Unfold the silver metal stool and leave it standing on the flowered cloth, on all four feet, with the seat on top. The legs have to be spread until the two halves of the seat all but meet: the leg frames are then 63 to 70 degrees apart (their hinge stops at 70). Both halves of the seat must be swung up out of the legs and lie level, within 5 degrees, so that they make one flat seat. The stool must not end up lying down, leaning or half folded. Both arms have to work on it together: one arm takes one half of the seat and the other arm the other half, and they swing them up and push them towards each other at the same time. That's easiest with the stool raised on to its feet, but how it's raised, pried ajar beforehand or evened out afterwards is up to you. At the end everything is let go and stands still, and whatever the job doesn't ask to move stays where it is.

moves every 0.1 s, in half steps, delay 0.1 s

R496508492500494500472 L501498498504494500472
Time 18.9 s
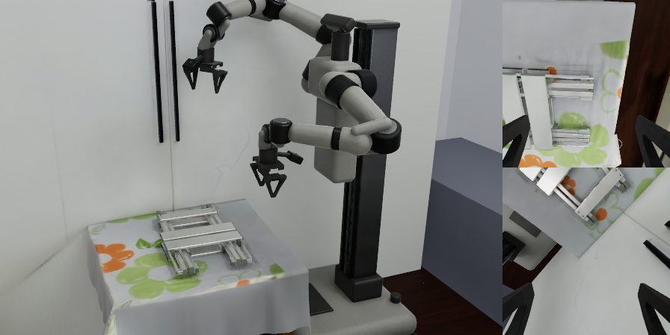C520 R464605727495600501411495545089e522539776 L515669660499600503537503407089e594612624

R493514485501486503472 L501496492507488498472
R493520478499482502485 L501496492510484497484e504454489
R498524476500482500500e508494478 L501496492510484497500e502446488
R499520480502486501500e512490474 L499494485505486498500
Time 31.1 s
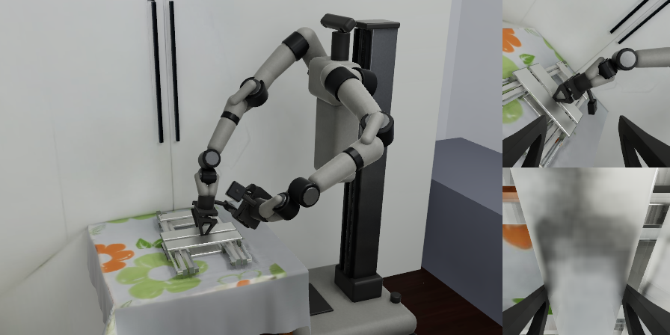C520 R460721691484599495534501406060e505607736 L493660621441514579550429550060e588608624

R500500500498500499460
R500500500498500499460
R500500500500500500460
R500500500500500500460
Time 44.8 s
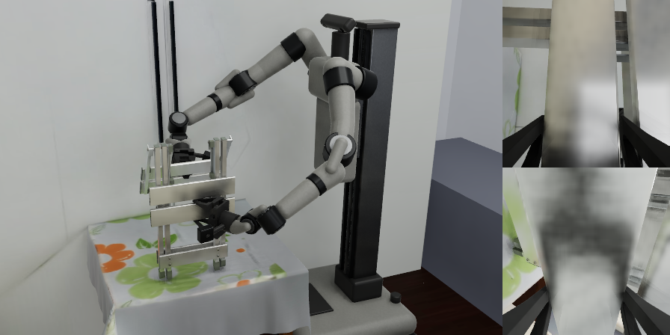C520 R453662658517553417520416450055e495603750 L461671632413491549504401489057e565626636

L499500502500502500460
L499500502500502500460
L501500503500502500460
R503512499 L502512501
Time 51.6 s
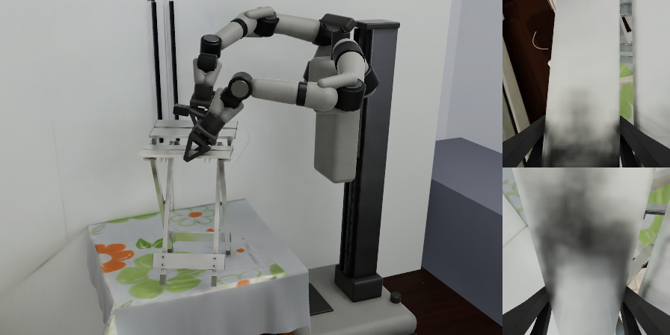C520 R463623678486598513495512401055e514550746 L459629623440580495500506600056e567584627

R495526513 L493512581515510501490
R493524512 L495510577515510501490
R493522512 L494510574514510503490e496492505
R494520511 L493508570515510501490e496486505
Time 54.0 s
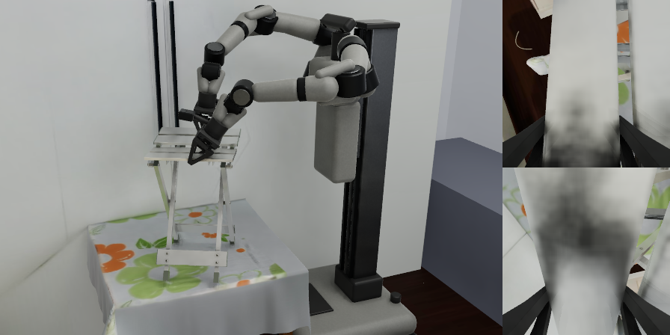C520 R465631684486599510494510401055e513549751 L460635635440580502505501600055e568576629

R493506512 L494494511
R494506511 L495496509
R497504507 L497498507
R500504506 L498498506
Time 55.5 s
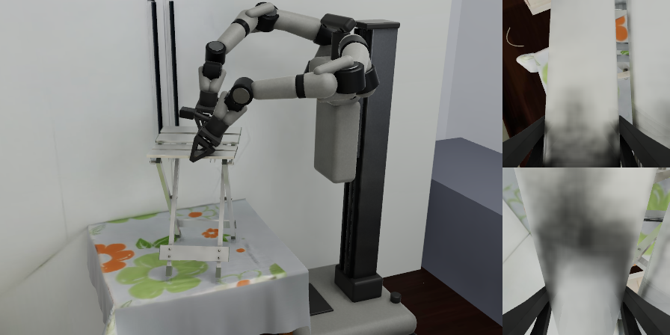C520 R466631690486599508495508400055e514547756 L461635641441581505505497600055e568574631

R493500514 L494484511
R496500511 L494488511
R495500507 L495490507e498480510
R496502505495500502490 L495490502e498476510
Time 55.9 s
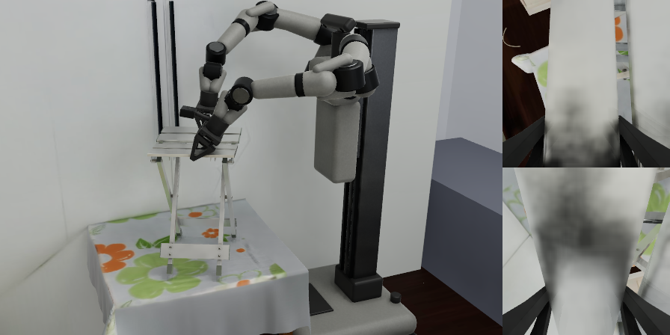C520 R466633693486599507494507400055e515546759 L461635644441580506506496600055e567572632

R494504504 L494488500
R494504504 L494490500
R497506503 L498498499501498503490
R497506501 L498500499
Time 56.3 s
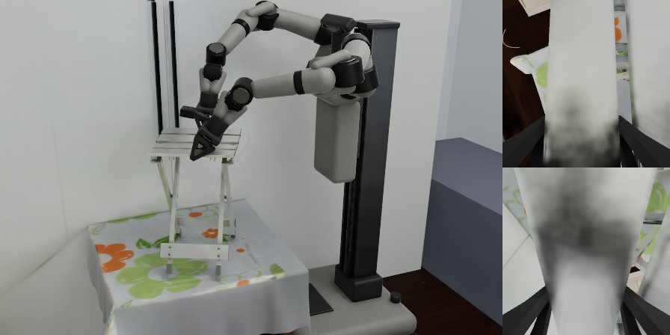C520 R466634694486599505494505400055e515546760 L461635645440580506506497600055e567570633

R497506501 L498498499e498482510
R497506501496500500490 L498498499e497476514
R498508499 L494494498
R499508497 L497504497
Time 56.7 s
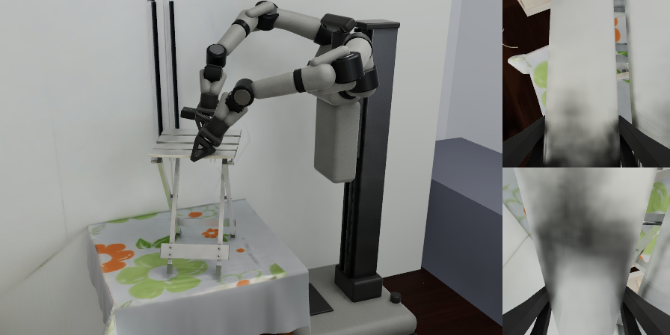C520 R465635695486599505495504400055e515546761 L461636646440580507505496600055e566568634

R498510495495502502490 L498508493500498500490
R500512496 L498512493
R499508497 L500512494e497490507
R501510498 L500512496500498500490e497488509
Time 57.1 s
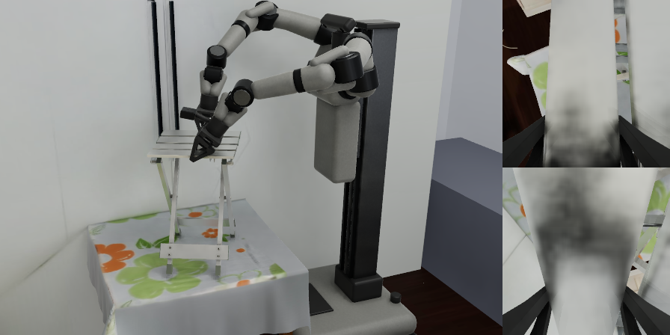C520 R465636695484599503495503400055e515546761 L460636646439579507505495600055e566568634

R501512496496500499490 L499508497
R501510496 L503512493
R501506496 L502510494
R501506498 L502510494
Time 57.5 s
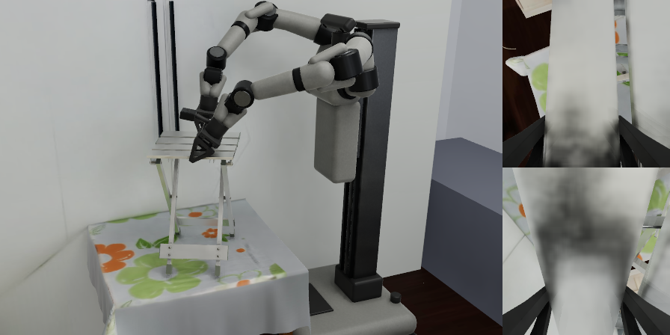C520 R465637695484599503495502400055e514546761 L460637646439579507505494600055e566566635

R501506498 L502510494
R503504499 L502510494
L504510495
L502506494
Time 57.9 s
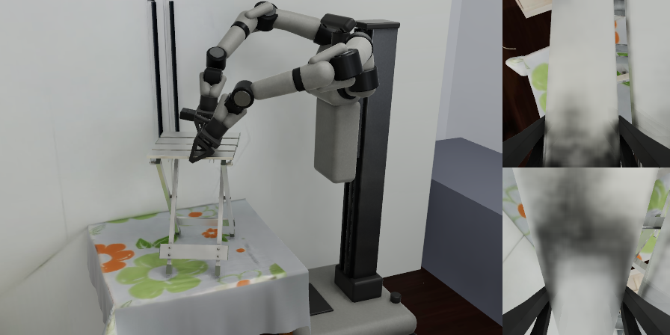C520 R464637695484599502495501400055e514547761 L460637646439579507505494600055e566566635

L502506494
R500500500498500499514 L501502498500500500514
R497500501500500500507 L500500500500500500506
R500500500500500500505 L502502501500500500505
R497496503 L503504497
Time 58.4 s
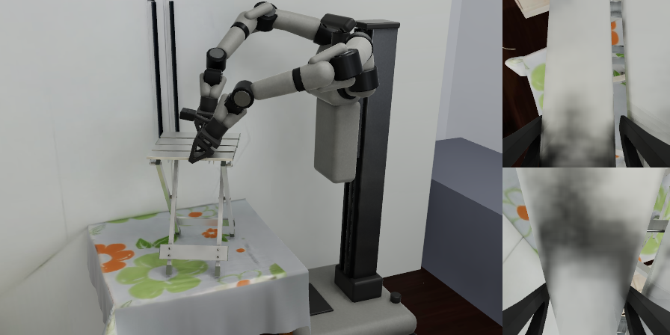C520 R465638695485599501495501400062e514547761 L460637646439579508505494600061e566566635

R497486503 L510500497
R497478501 L515494495
R500468500 L522484491e519472507
R499456502 L528472487e526464510
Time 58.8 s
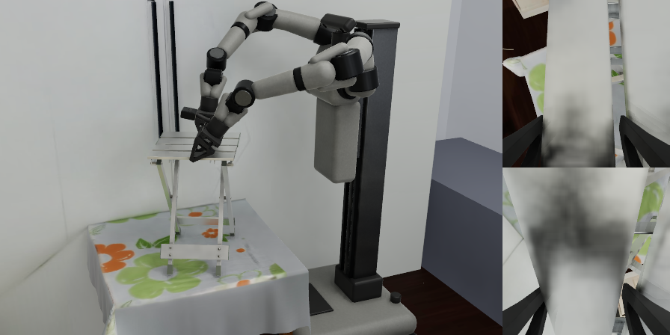C520 R465637695486599501494501400061e515546762 L461636647439578509506493600061e567565635

R514442507 L534450478
R527434514 L548448469
R536434524 L559452456
R536436530 L562456448497494497500
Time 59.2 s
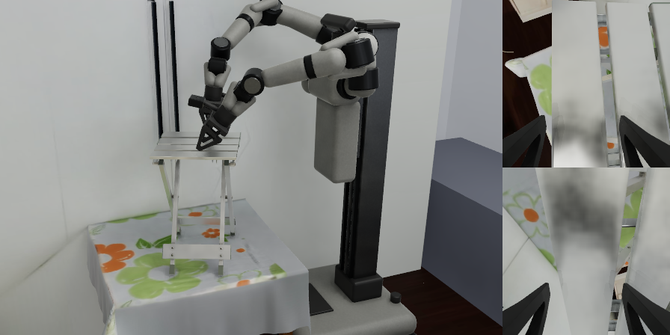C520 R470628697486599501494500400061e519541765 L467626646437577510507493599061e574558637

R530452528 L552472453497494497500
R521466525 L539482463
R510484519 L526496476
R502492511 L518504481498498495500
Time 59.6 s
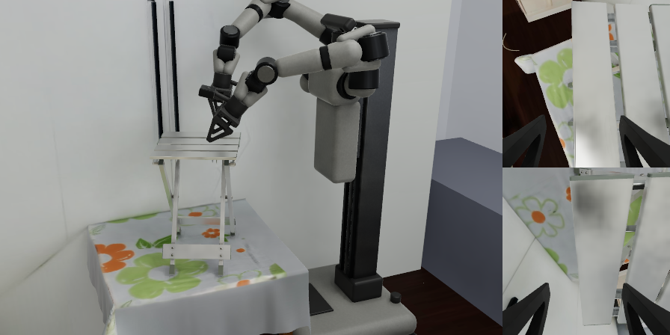C520 R476620700485599500495499400061e526537771 L474619641437577510506492600061e583555637

R498494506 L513508483498498495500
R498494506 L511508483495498496500
R498494506 L511508483495498496500
R498494506 L511506483497496497500
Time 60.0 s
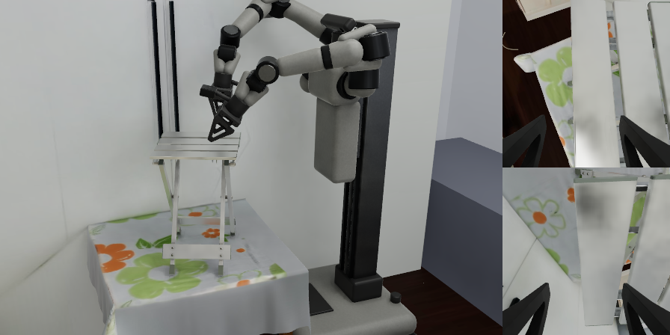C520 R476620701485599500494500400061e526536771 L474619641437577510507492599061e584554637

R499494504 L507506486
R499496502 L506504489
L504504495
L503502497
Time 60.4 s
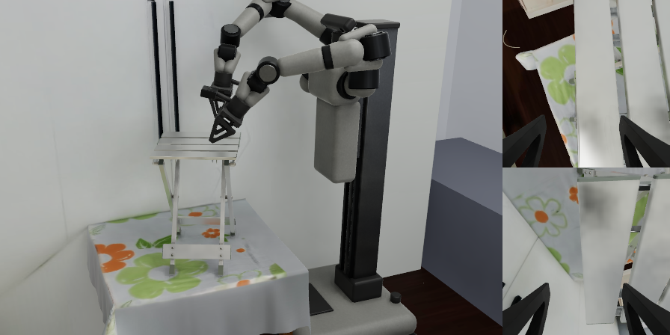C520 R476619701485599501495500400061e526536771 L475620640438578510506493600061e584554637

hold
hold
hold
hold
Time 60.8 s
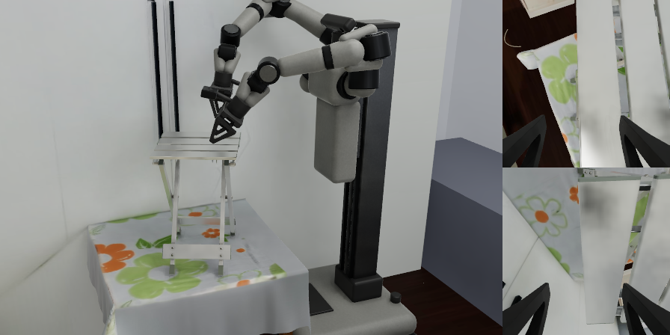C520 R476619702485599501495501400061e527536771 L476620640438578509506493600061e584554637

hold
hold
hold
hold
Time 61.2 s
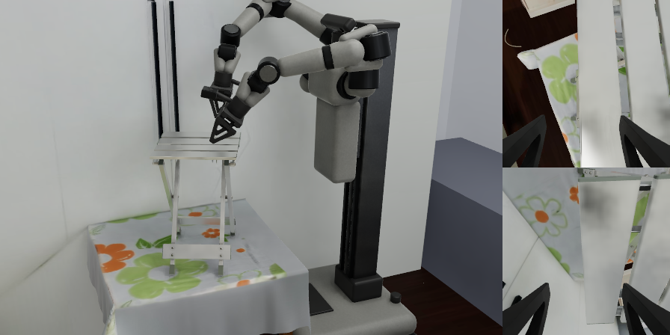C520 R476619702485599501495501400061e527536771 L476620640438578509505493600061e584554637

hold
hold
hold
hold
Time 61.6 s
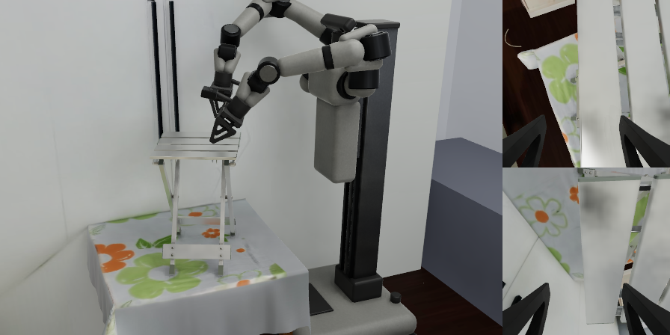C520 R476619702485599501495501400061e527536771 L476620640438578509505493600061e584554637

hold
hold
hold
hold
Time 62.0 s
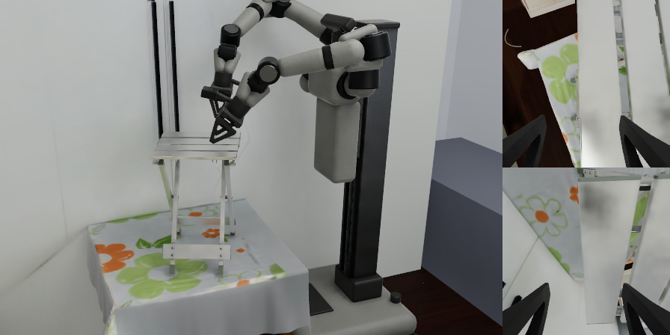C520 R476619702485599501495501400061e527536771 L476620640438578509505493600061e584554637

done
